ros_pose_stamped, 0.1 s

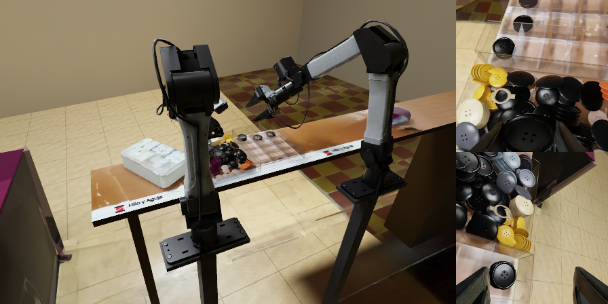R 385 -50 133, 29 78 -55, 81 11 57, 58. L 333 109 117, 22 -74 -63, -97 -20 -10, 35. Camera -449 403 578, 77 -33 -55, -39 -92 0
right_pose: {position: {x: 0.3852, y: -0.0499, z: 0.1334}, orientation: {x: -0.485, y: -0.735, z: -0.461, w: 0.110}}
right_gripper: {position: 0.0577}
left_pose: {position: {x: 0.3328, y: 0.1088, z: 0.1172}, orientation: {x: 0.687, y: -0.586, z: 0.362, w: 0.233}}
left_gripper: {position: 0.0349}

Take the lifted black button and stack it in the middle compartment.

right_pose: {position: {x: 0.3621, y: -0.0411, z: 0.1461}, orientation: {x: -0.409, y: -0.731, z: -0.526, w: 0.149}}
right_gripper: {position: 0.0579}
left_pose: {position: {x: 0.3319, y: 0.0945, z: 0.1427}, orientation: {x: 0.685, y: -0.505, z: 0.401, w: 0.339}}
left_gripper: {position: 0.0251}
